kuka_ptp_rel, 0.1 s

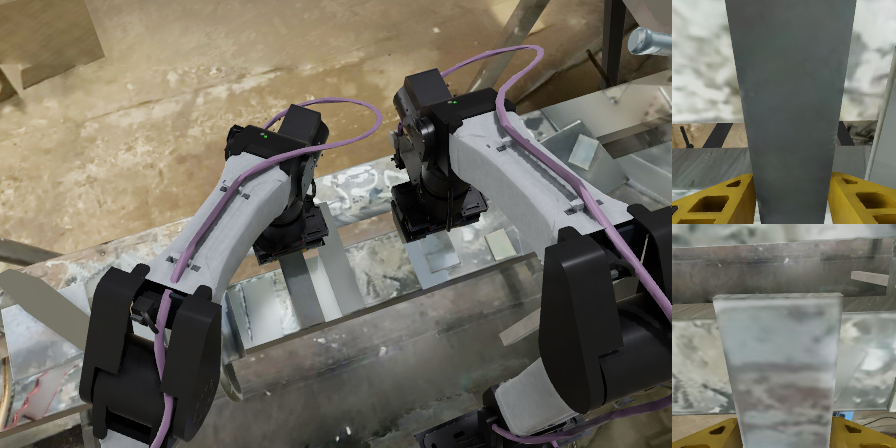R joints -2 94 64 -62 0 1, 272 -243 71, -3 0 -100, -6 -100 0, 41. L joints -41 134 108 -67 1 -39, 329 -58 20, -5 2 -100, -4 -100 -1, 35. Camera 39 -17 804, 36 -14 -92, -36 -93 0

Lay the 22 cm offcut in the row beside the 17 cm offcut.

R: PTP_REL {A1 -0.17, A2 0.10, A3 -0.04, A4 0.08, A5 0.01, A6 -0.22}
R: GRIP(0.0)
L: PTP_REL {A1 0.12, A2 0.17, A3 0.06, A4 0.02, A5 -0.35, A6 -0.10}
L: GRIP(0.0)
